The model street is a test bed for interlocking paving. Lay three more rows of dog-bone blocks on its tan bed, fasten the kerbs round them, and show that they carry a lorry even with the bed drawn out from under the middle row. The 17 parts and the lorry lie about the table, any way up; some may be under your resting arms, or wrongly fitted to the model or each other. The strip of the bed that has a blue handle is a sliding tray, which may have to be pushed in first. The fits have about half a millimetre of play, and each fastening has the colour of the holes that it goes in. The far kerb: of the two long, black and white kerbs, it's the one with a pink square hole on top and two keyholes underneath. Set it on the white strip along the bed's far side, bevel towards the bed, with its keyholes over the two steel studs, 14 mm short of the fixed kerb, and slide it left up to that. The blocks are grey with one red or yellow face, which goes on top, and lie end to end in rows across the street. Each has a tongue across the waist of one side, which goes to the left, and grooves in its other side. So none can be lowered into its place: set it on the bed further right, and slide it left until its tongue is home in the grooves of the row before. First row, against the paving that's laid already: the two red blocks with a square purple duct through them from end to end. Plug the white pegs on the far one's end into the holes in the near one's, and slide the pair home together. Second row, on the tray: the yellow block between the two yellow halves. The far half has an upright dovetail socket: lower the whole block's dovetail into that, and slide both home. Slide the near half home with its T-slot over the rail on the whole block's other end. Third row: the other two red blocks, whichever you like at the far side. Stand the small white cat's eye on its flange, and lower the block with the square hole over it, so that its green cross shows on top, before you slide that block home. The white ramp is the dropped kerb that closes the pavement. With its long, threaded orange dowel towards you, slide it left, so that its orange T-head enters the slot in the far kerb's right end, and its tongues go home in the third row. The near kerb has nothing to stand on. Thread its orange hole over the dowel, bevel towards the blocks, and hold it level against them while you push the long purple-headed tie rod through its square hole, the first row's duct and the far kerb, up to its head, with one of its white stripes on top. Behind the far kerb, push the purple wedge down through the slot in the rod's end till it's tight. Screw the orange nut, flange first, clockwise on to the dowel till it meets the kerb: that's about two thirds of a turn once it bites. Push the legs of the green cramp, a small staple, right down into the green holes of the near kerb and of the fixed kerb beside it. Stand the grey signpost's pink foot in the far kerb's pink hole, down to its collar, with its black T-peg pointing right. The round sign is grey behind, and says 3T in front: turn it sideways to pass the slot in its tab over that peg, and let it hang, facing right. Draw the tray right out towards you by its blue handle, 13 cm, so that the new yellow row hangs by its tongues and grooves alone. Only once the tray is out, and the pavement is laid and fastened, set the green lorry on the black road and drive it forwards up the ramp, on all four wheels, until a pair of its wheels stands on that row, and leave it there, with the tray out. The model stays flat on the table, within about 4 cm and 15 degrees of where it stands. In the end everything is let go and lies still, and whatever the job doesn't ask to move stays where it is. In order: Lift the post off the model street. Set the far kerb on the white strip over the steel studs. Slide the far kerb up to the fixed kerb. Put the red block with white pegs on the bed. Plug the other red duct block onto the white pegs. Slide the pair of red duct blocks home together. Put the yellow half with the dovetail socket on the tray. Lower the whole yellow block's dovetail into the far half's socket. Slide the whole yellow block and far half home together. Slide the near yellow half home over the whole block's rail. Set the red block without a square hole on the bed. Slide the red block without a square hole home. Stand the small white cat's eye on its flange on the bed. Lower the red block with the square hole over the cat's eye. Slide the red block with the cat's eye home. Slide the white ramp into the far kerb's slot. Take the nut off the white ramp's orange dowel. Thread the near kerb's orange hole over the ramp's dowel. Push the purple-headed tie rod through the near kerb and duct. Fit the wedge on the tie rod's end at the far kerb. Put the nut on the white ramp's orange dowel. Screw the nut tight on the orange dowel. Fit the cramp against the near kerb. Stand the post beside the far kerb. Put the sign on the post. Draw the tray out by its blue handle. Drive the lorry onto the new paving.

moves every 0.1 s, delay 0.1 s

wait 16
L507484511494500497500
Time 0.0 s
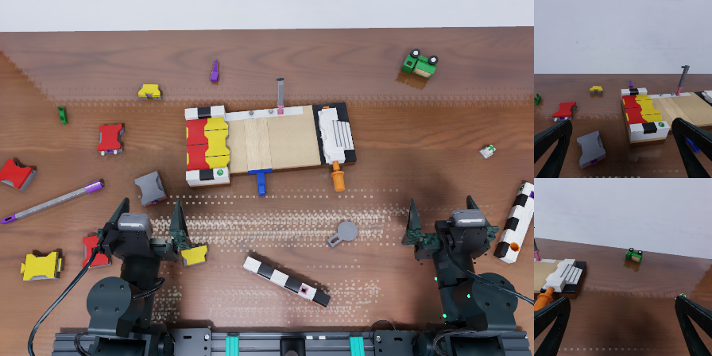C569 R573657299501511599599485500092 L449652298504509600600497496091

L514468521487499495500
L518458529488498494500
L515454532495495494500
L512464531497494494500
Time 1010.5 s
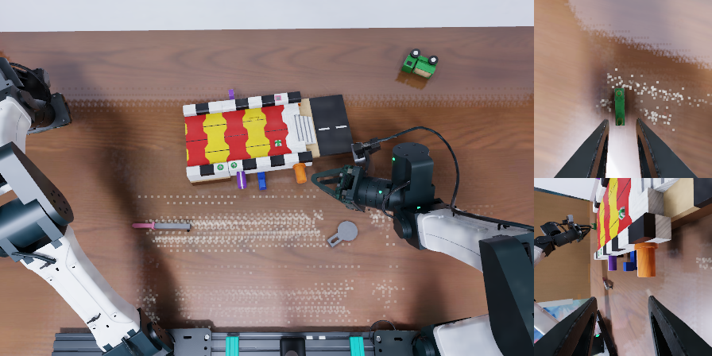C569 R521678314414538534541591504045 L375690363484586548595501530026

L499499501
L499498501
L500498501
L499498501
L499498501
L499498501
L499498501
L499498501
L500498501
L500501504
L501505506
L500508508
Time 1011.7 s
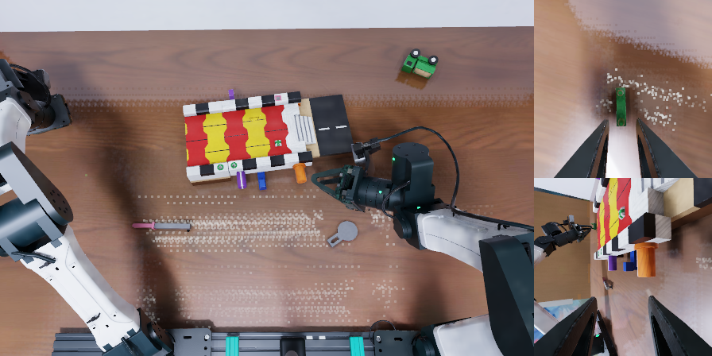C569 R521678314414538534541591504045 L375691363484586548595501530026

L501509508
L501504507
L502502507
L501502508
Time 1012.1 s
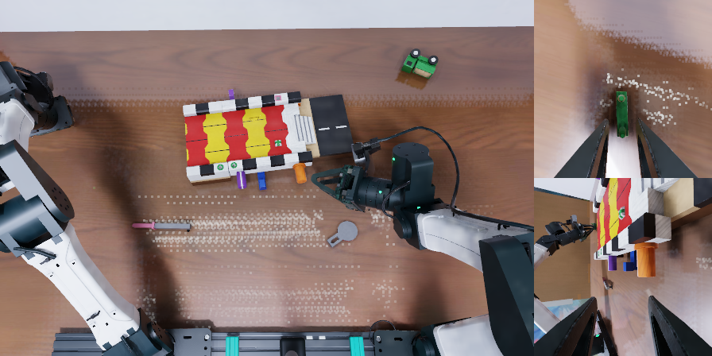C569 R521678314414538534541591504045 L374694364485587547595500530026

L501502508
L502505507
L502505508
L502504508
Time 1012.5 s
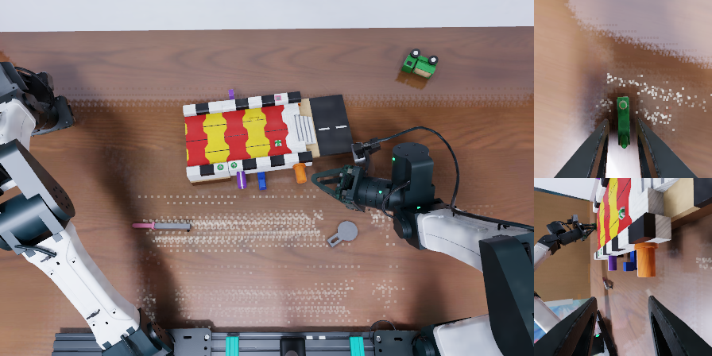C569 R521678314414538534541591504045 L373696365485586548595500530026

L502502506
L503499505
L503499504
L503500504
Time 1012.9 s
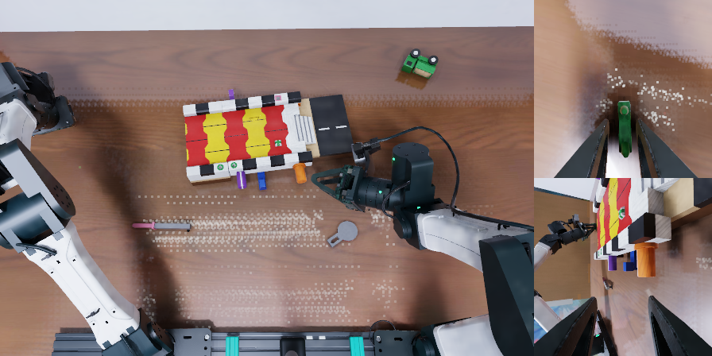C569 R521678314414538534541591504045 L373697366484586548595500530026

L503499504
L503499504
L503499504
L504499504
L504499504
L503499504
L503499504
L503499504
L503499504
L503499504
L503499503
L503500502
L503500502
L503500502
L503500502500500500474
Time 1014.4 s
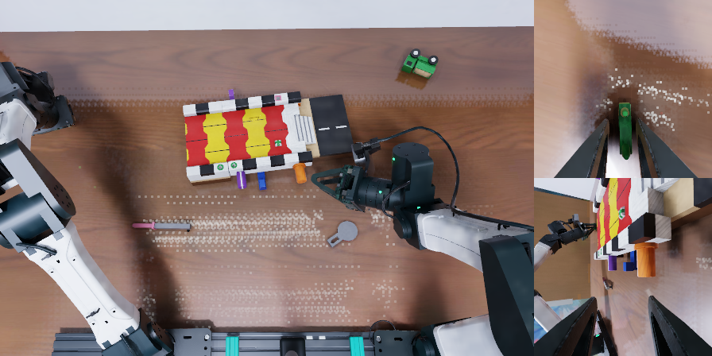C569 R521678314414538534541591504046 L373696366484586548595501530026

L503500502500500500474
L503500502500500500492
L503500502500500500492
L503500502500500500492
L503500502
L502500502
L502500501
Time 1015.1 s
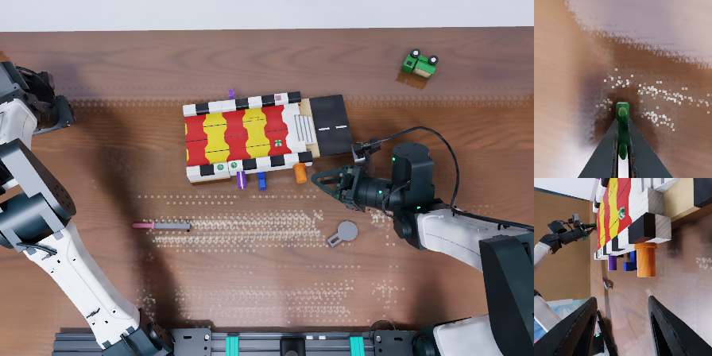C569 R521678314414538534541591504046 L373696366484586548595501530009

hold
hold
hold
R505484506506504502528 L500482500
R510467513512507503529 L500465500
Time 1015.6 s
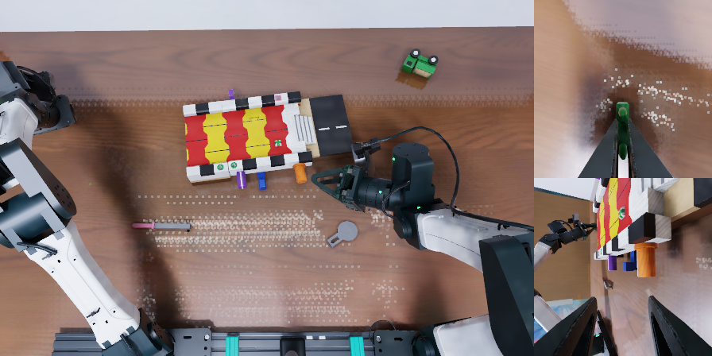C569 R521678314414537534541591504053 L373696366485586548595500530009

R514453517516511505514 L514455507502500496492
R516451518516513506500 L528449515506500493492
R516460513512512505500 L540454519507500490492
R516468511508512505500 L546456520508500489492
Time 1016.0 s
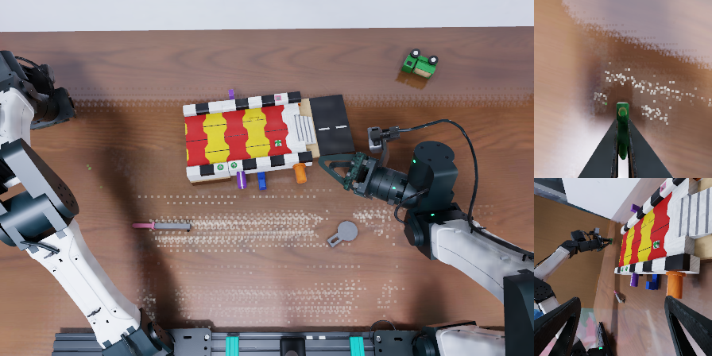C569 R524662318415523547537590522074 L379692367490589545595496530009

R515470509508511505500 L544456519509500488492
R515469508508511506500 L542455516509499488492
R516469506508511506500 L541455513509499487492
R516469505508510506500 L542455512508499487492
